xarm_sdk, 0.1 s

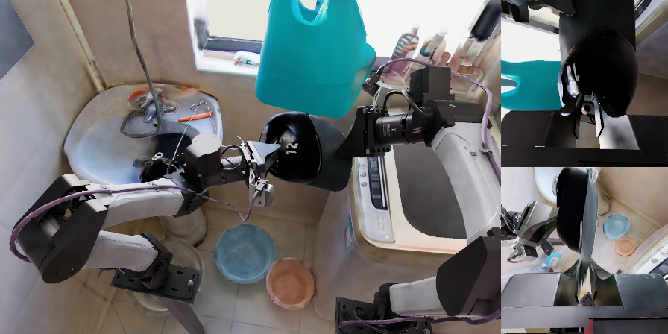R 279 -117 742, 30 75 -59, 58 -64 -50, 13. L 285 30 692, 46 -88 -8, -30 -7 -95, 21. Camera -200 -7 1288, 58 12 -80, 19 -98 0
right.set_servo_cartesian([278.9, -116.9, 742.2, -139.6, -39.0, 14.5])
right.set_gripper_position(131)
left.set_servo_cartesian([285.0, 29.9, 692.1, -95.0, -17.3, -150.7])
left.set_gripper_position(208)

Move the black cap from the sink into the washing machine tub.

right.set_servo_cartesian([278.9, -116.8, 741.9, -139.6, -39.0, 14.5])
right.set_gripper_position(0)
left.set_servo_cartesian([285.0, 29.9, 692.1, -95.0, -17.4, -150.7])
left.set_gripper_position(0)
